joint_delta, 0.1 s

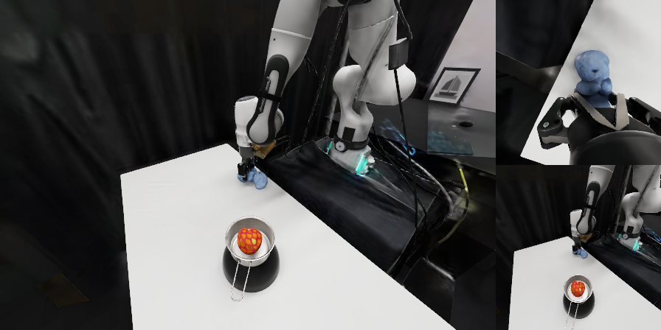R joints -6 22 -17 -147 32 167 8, 365 -208 31, -1 0 -100, 87 50 0, 66. Camera 713 357 540, -43 -70 -56, -85 53 -2

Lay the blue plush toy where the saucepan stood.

R572449424493432454564460
